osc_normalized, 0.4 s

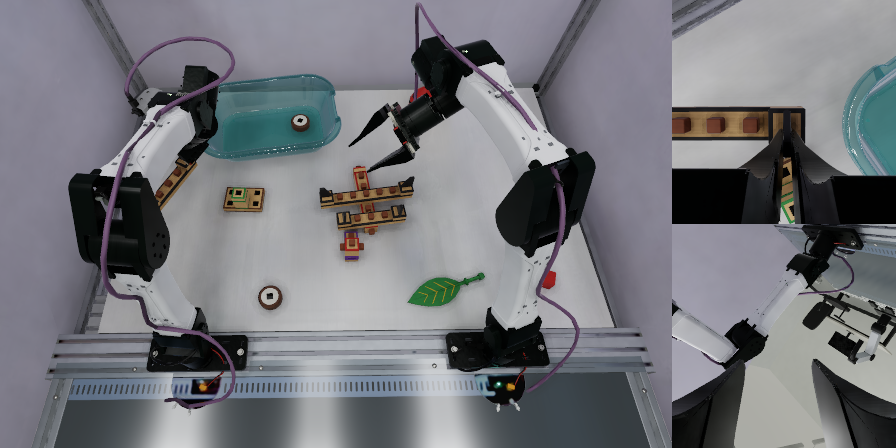R 287 -32 296, -22 81 -55, -63 -55 -55, 51. L 401 356 157, 35 62 -70, 88 -47 2, 6. Camera -165 17 872, 48 0 -88, -1 -100 -1

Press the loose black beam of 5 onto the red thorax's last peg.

[-0.069, 0.005, 0.044, -0.047, -0.175, 0.072, -0.21, -0.047, -0.083, 0.319, -0.008, 0.029, -0.138, 1.00]
